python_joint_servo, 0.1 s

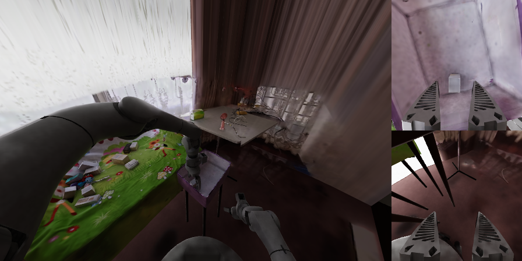R joints -68 1 0 -101 -1 -53 1, 431 -226 -257, 50 1 -87, 0 -100 -1, 119. L joints -45 5 131 -67 -109 55 -5, 502 45 -63, 0 -1 -100, -82 -57 1, 103. Base. Camera 41 25 598, 87 1 -50, 0 -100 -1
right.servo_j([-1.181, 0.011, 0.005, -1.765, -0.009, -0.932, 0.009])
right.gripper.move(0.119)
left.servo_j([-0.794, 0.081, 2.294, -1.161, -1.907, 0.968, -0.086])
left.gripper.move(0.103)
base.move(0.000, 0.000, 0.000)

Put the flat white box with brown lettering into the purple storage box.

left.servo_j([-0.897, 0.234, 2.170, -1.314, -1.982, 1.066, 0.018])
left.gripper.move(0.105)
